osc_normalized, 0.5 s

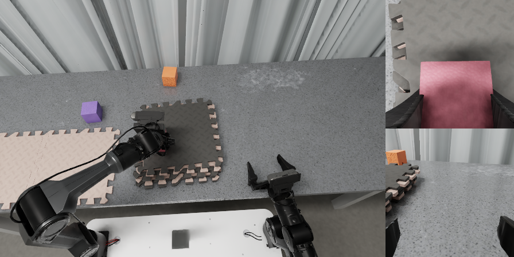R 189 -280 75, 98 15 -13, 15 -99 2, 100. L 296 76 94, 55 -6 -83, -12 -99 0, 54. Camera -104 -34 795, 52 -2 -85, -7 -100 -2

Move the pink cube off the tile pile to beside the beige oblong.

[0.000, 0.000, 0.000, 0.000, 0.000, 0.000, -1.00, 0.003, -0.001, 0.008, 0.000, 0.000, 0.000, -0.01]
